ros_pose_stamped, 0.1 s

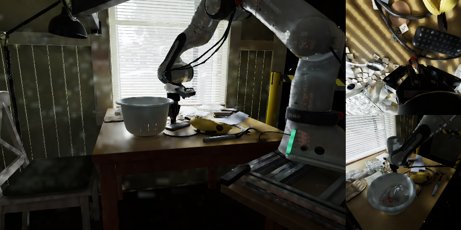R 677 -19 16, 0 0 -100, -40 92 0, 19. Camera -257 727 322, 76 -61 -22, -62 -78 1
pose: {position: {x: 0.6775, y: -0.0194, z: 0.0159}, orientation: {x: 0.204, y: -0.979, z: 0.000, w: 0.002}}
gripper: {position: 0.0186}

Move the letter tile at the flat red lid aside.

pose: {position: {x: 0.6761, y: -0.0209, z: 0.0169}, orientation: {x: 0.204, y: -0.979, z: 0.000, w: 0.002}}
gripper: {position: 0.0003}
